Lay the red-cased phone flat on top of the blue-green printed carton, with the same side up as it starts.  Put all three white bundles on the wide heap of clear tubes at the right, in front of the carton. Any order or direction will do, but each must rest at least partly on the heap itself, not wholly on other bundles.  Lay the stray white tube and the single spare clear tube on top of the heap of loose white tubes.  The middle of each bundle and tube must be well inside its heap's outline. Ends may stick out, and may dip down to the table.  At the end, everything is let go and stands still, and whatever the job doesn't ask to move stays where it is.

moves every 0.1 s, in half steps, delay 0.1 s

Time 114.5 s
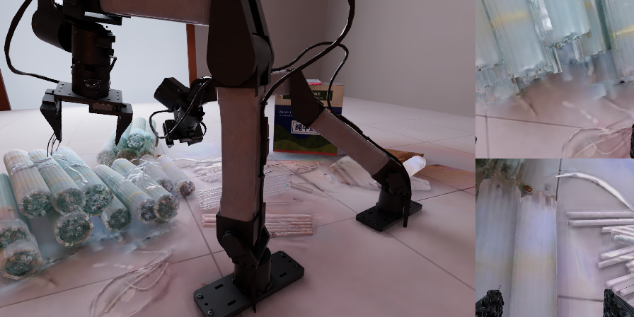C520 R457562463467569564589500546061 L427537379474595520590516540093

R495540481505504489500
R493542481503504490500
R495542481503504490500
R502544480502504489500
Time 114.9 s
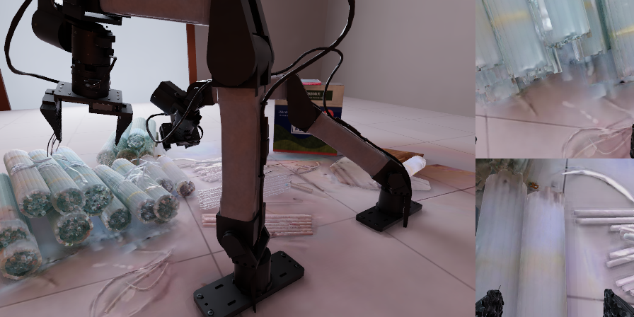C520 R455564462467569564588499547061 L427537379474595520590516540093

R501542482503504490500
R500540481503504490500
R500538484503504490500
R502534485502504492500
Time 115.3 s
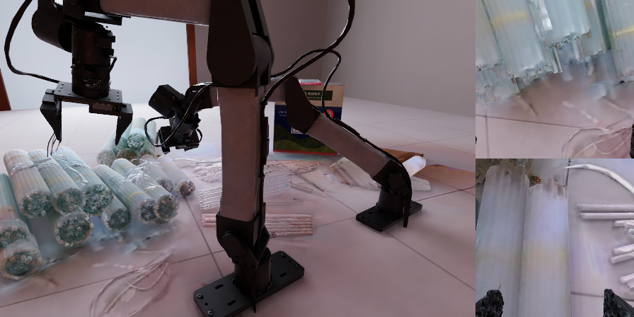C520 R454566461467569564588498547061 L427537379474595520590516540093

R506530487502506492500
R506526490502506492500
R506526490502506492500
R507526488502504492500
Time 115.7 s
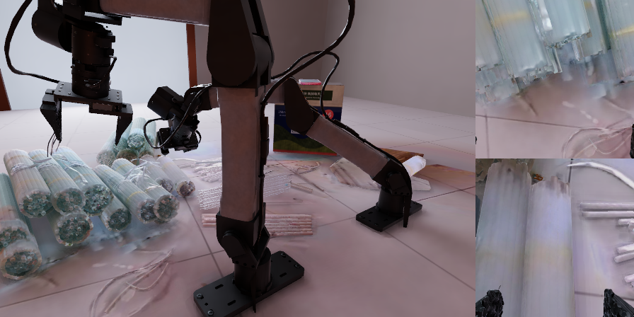C520 R453566460467569564588499547061 L427537379474595520590516540093

R509530489503504490500
R509530489503504490500
R509530489503504490500
R509530489503504490500
R509530489503504490500
R509530489501504491500
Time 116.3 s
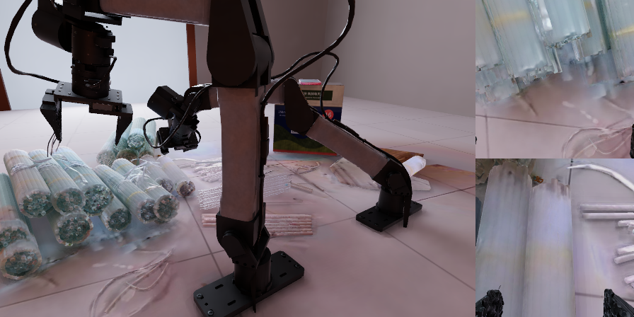C520 R453566460467569565588498547061 L427537379474595520590516540093

R510530492501504491500
R508524498500504493500
R508512502
R505504503
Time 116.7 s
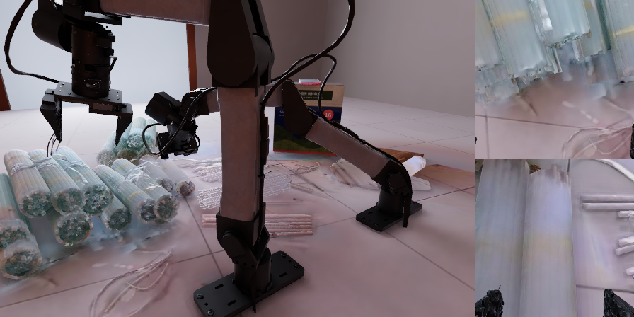C520 R454569459470569566589495546061 L427537379474595520590516540093

hold
hold
hold
hold
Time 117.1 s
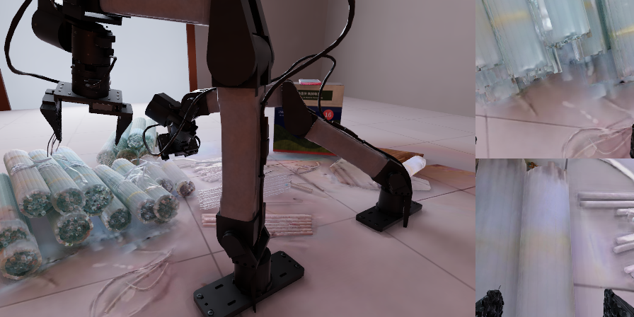C520 R454570459471569566589495545061 L427537379474595520590516540093

hold
hold
hold
hold
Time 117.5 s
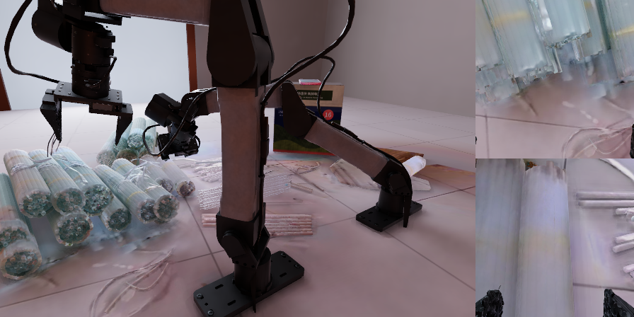C520 R454570459471570566589494545061 L427537379474595520590516540093

hold
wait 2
R505504503500496500500
R510506506500494500500
R510506506500494500500
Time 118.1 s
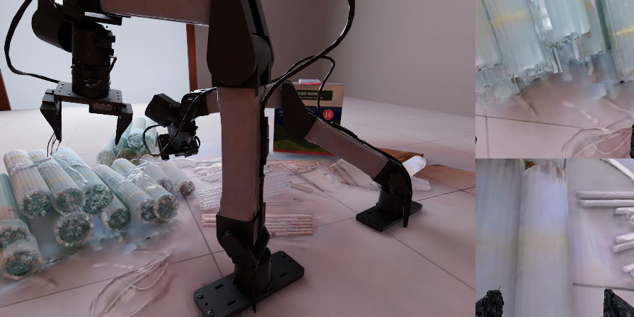C520 R455573459473570566589493545061 L427537379474595520590516540093

R496472502501492510500
R489454503501492514500
R491466504501494514500
R492486505500494512500
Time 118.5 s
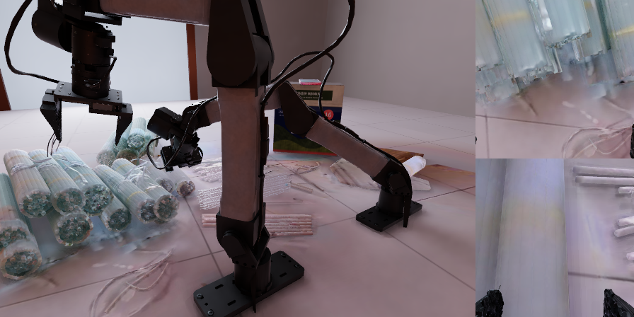C520 R456579458474571566588490546061 L427537379474595520590516540093

R497506505500494512500
R501516505500494507500
R509524505498494503500
R500508507498494508500
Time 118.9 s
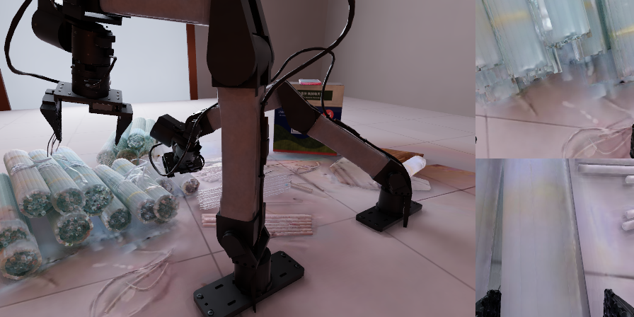C520 R457584459473570566589491545061 L427537379474595520590516540093

R495504504499494509500
R496500500498492508500
R496500500497492505500
R498502499496494502500
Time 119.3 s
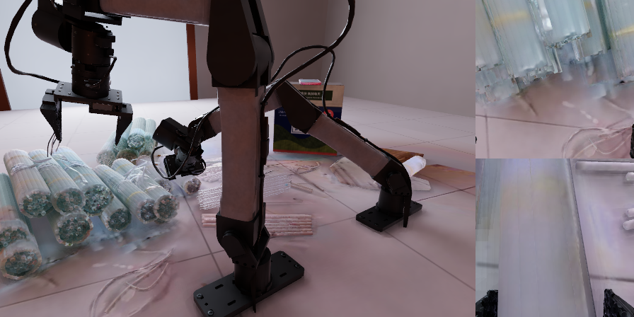C520 R457586460471569567589493545061 L427537379474595520590516540093

R498502499496494502500
R498504499496494502460
R498506499496494502460
R501508498496494500460
